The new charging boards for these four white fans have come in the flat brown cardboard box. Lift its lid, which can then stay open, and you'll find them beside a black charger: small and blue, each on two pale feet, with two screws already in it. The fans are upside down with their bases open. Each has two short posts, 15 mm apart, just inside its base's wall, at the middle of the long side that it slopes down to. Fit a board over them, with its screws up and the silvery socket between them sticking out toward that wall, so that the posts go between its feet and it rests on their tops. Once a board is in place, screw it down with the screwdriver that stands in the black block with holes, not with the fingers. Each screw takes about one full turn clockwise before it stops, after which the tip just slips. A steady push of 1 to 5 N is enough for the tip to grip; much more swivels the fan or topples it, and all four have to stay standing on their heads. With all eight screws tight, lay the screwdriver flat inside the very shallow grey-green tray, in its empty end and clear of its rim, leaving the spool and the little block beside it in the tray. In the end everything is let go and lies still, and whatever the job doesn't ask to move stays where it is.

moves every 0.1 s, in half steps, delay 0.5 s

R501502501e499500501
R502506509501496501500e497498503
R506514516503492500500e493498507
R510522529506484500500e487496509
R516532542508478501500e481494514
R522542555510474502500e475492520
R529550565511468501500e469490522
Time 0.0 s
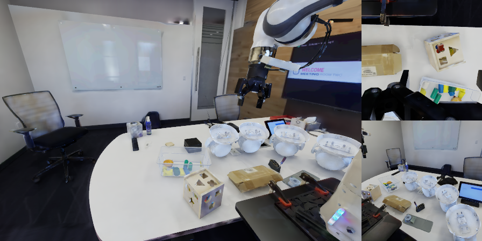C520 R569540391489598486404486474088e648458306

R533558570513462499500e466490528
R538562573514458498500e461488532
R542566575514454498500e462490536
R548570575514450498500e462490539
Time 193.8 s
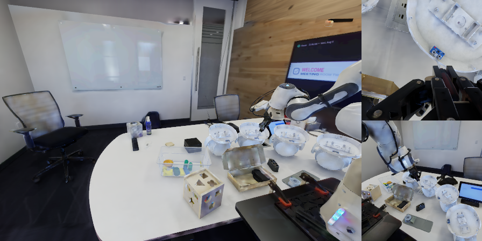C520 R642602483501591541582475552014e693486370

R494516514e470490527
R494512514e473490521
R494502511
R495498507
R498498504
R497498503504500504490
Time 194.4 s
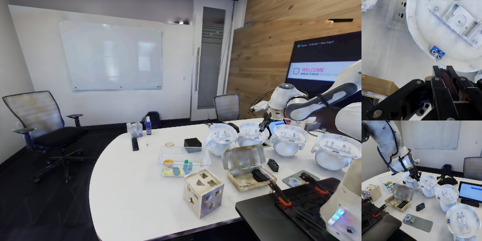C520 R642603483502592540582476551014e693486371

R496500501502500506490
R496500501
R494500500
R494500500
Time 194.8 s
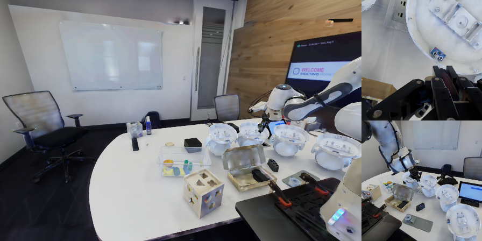C520 R642604484503592539582475552014e690486373

R494500500
R496500498
hold
hold
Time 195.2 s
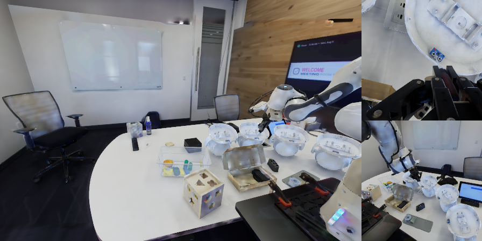C520 R642604485502591540582476551014e690485373

R500506500
R500510503
R500510503
R501508504
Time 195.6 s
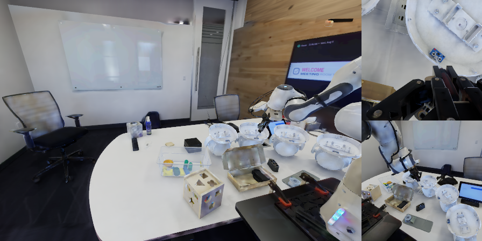C520 R641604485501591541582476551014e690485373

R502504506
R502502506
R502502506
R502502506
R502502506
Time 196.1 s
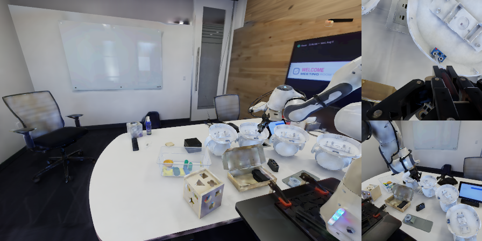C520 R641605484501592540582476551014e689485374

R502502506
R501502504
R501502504
hold
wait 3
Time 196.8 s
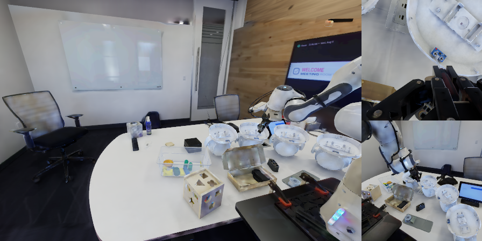C520 R641605485501592540583476551014e689485374

hold
R497502497
R499502496500540518490
R500502497501582537490
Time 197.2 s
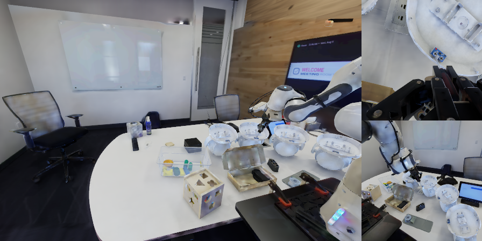C520 R642605485501591541582476551014e690486374

R500502497501612550490
R500500497501626555490
R503500497501632558490
R503500497502636560490
R503498497502638560490
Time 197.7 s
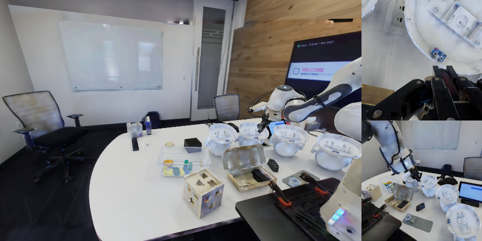C520 R642605485501591541588480543014e690486374

R503498497501638561490
R503498497502640562490
R503498497502640562490
R503498497502638562490
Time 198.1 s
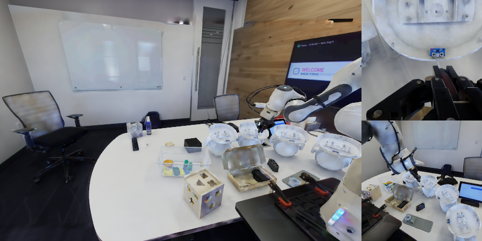C520 R642605485501591541598507481014e690487374

R503498497502640562490
R503498497502640562490
R503498497502638562490
R503498497502638562490
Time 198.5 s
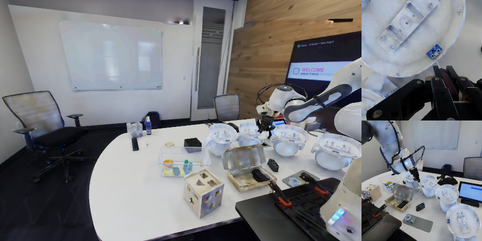C520 R642605485502591541556533424014e690487374

R503498497503638561490
R502498496503638561490
R503498495503638561490
R503498495503640561490
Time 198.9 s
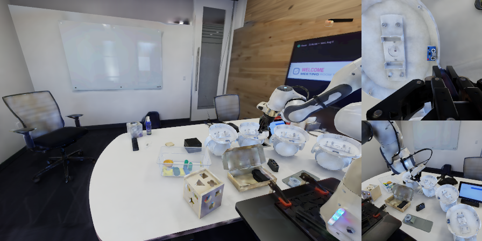C520 R642605485502591540472539412014e690487374

R503498495502640562490
R503498495502642562490
R503496495502644562490
R503496495502644562490
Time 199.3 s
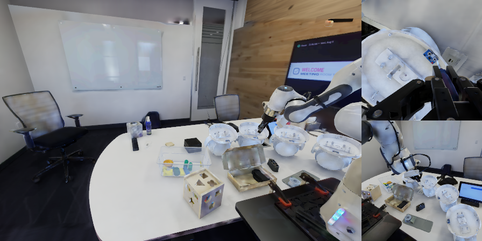C520 R641606485501591540418524448014e690487374

R505496493502644562490
R505496493502646562490
R505496493502646562490
R505496493500648564490
